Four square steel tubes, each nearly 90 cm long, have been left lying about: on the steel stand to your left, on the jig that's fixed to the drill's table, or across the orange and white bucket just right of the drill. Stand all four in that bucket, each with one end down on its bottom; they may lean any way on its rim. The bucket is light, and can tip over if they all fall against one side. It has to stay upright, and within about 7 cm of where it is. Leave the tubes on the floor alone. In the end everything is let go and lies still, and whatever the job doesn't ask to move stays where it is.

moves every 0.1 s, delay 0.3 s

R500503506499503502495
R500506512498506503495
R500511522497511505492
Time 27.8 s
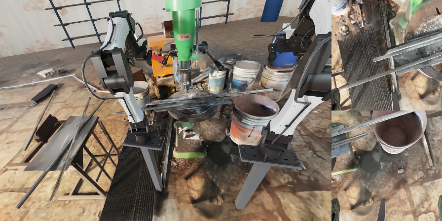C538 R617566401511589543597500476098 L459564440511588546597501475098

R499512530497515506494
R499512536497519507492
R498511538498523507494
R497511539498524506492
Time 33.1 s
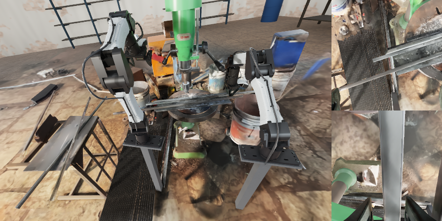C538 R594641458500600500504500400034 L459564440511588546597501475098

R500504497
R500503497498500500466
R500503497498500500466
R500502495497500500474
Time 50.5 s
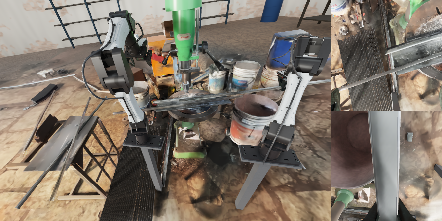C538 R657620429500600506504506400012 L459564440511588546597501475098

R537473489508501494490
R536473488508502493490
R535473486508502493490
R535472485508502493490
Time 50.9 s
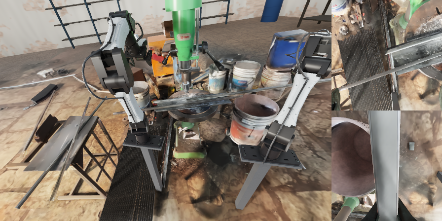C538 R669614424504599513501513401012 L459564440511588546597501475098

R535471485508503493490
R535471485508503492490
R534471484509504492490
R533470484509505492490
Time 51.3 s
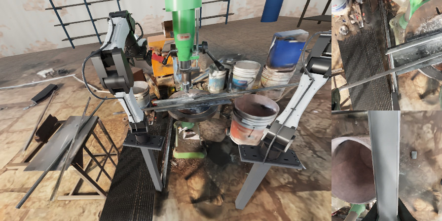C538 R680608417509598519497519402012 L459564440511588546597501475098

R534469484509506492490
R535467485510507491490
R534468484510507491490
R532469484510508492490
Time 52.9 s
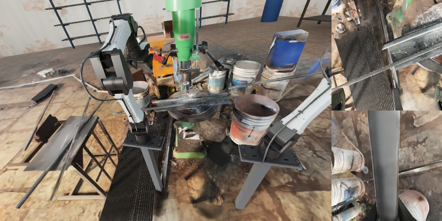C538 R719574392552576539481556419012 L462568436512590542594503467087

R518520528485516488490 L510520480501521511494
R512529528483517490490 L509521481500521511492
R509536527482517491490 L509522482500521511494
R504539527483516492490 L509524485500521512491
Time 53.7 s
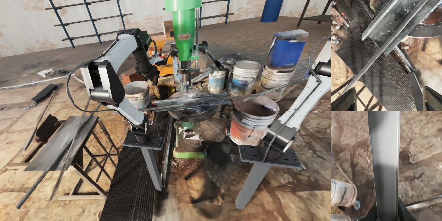C538 R724575411576564515482543411012 L471583422511594533570516430065

R490535523488513492490 L511531500499520512494
R489537522489512492490 L512532504498519512492
R488537521489512492490 L512534505498519512494
R488538520490512492490 L511534507498517511491
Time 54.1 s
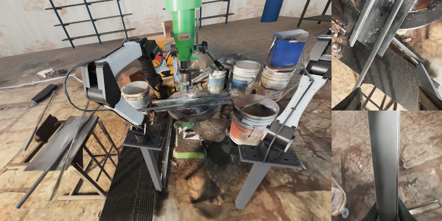C538 R719582421580560505481533408012 L476592420509595530551521417054

R488538519490511491490 L511533508498517511494
R489541518491511491490 L511532511498515510495
R489542515491511491490 L511532512498515510500
R491545513492510491490 L511531514498513509500
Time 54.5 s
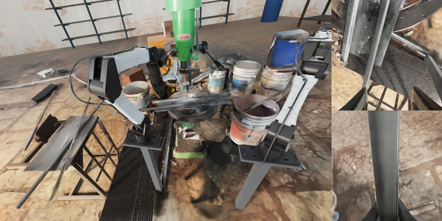C538 R713591431582557498480526406012 L481603423505596526533523409043

R493547511493510491490 L511530515498512508500
R496547507494510493490 L510528515499510507500
R498544503494510494490 L508525513499509506500
R499537501495509494490 L505520510499507505500
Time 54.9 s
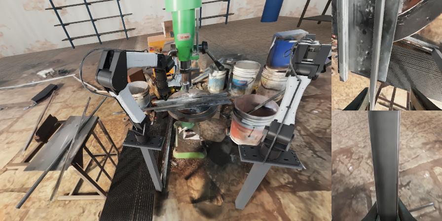C538 R708602438585553493479522405012 L486613428501597524519523405040

R501529500497508493490 L503517508499506504500
R501523500498508492490 L503515507500505503500
R501522499497508493490 L502513507500504502500
R500524498496507494490 L500512505499503503500
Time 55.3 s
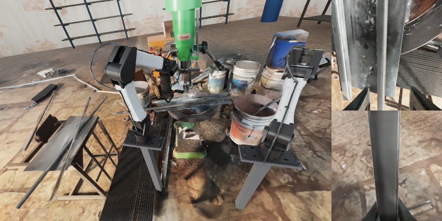C538 R707614441584553489476518404012 L489621433499597523511523403040

R500523498496506494490 L499510503499502503500
R500518499497506494490 L499509504
R499518498496506494490 L499509505
R499520498496506495490 L498509505
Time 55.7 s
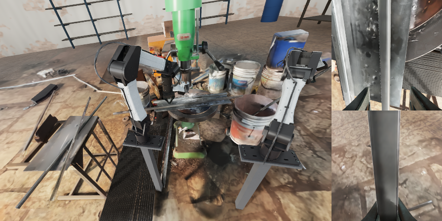C538 R707618441585552488475519405012 L490624435498597523508523403040

R499521498496506495490 L498509503
R500518497496506495490 L497508501
R500514497497506494490 L496506500
R500511498497506494490 L496505500
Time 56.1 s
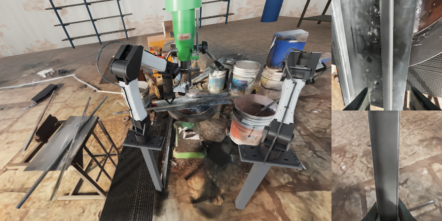C538 R707620442585552488475519405012 L491626437498597523507523403040

R500510497497506494490 L496504500
R499510497497506494490 L496504500
R499510497497506494490 L497504500
R500508497497506495490 L497504500
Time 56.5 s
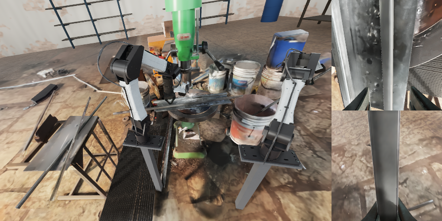C538 R707621442585552488475519405012 L491627437498597523507523403040

R500503496498505495490 L497502501
R503494497499504496490 L498501501
R504488498501503496490
R503488500502502497490
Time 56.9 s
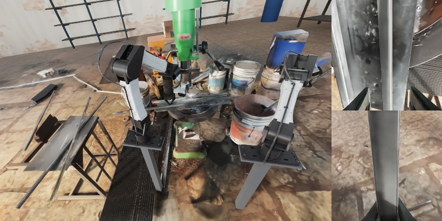C538 R706626442585550485473516405012 L491627437497597523506523403040

R502493500
R501495501
R501496501
R501497501
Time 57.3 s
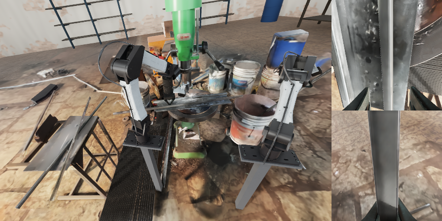C538 R707625441586547481470517406012 L490628437497597523506523403040

hold
hold
hold
hold
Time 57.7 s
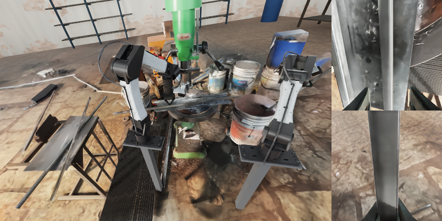C538 R707624441586547482470518406012 L490628437497597523506523403040

hold
R500512501 L500511503500500500495
R500524503501499502490 L500521507500500500495
R500536504501499504490 L498524505
R498548503500499506490 L498520503
R498550503500499506490 L499513502
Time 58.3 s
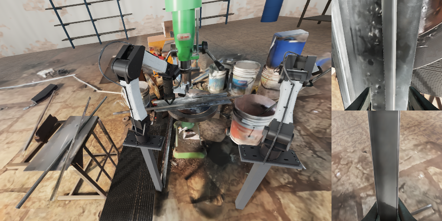C538 R707624441587546482471519406012 L491629438497597524506524403036

R499544503501499505490 L500510502
R500531504502499503490 L499509501
R501523504503500502490 L500508501
R501518503 L500508501
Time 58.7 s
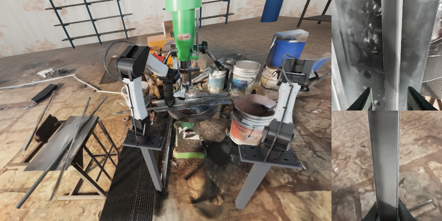C538 R707635442585550482470517406012 L490636440497597523506523403035

R500516502 L500509501
R500514501 L499511499
R500513501 L498513498
R500512500 L497512496497500501465
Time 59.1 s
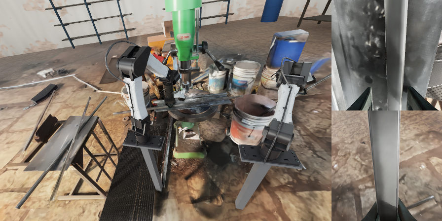C538 R707640443584551483470519406012 L490638441497597525506525403035

R500511500 L497512495496500501465
R500511500500500502527 L497509495496500501486
R500512500500499502527 L497508494496500501486
R499512499500499502519 L497507495496500501485
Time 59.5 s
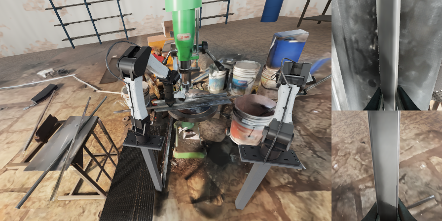C538 R707640443584551484470519406012 L491638442498597526506526404015

R496517497497499503500 L497507494496500501490
R494513495496499504500 L497506494496500501490
R494509493496499503500 L497505494496500501490
R492498492497500503500 L497500493497500501490
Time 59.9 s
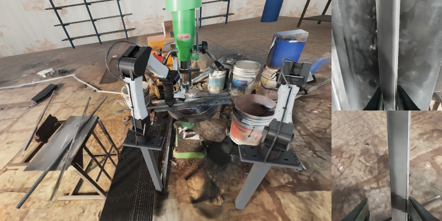C538 R708639445585550486471523407038 L491638442498597526506526404015

R491483493 L497494493497500501490
R491465495 L496477491
R491450497 L495461490
R494451500503499497500 L501462499
